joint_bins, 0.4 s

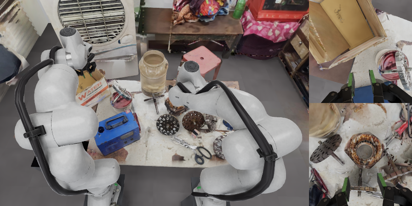R joints 5 -7 17 -137 -1 144 29, 506 -108 247, 24 4 -97, -9 -99 -7, 58. L joints 12 -3 2 -118 2 124 -11, 563 441 335, 16 7 -98, 42 -91 0, 34. Camera -173 37 1170, 55 0 -83, 3 -100 2

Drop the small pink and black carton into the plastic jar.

124 118 126 98 138 143 137 169 128 128 128 128 128 128 128 99
